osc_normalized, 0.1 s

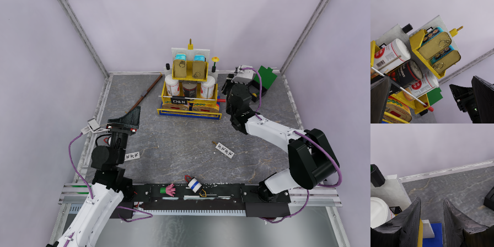R 448 -162 265, 99 -12 2, -12 -98 -15, 21. L 255 233 301, 95 -10 29, -30 -46 84, 84. Camera -108 16 857, 49 3 -87, 1 -100 -3

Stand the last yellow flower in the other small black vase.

[0.021, -0.075, -0.084, 0.036, 0.088, -0.085, 0.48, 0.000, 0.000, 0.000, 0.000, 0.000, 0.000, -0.99]
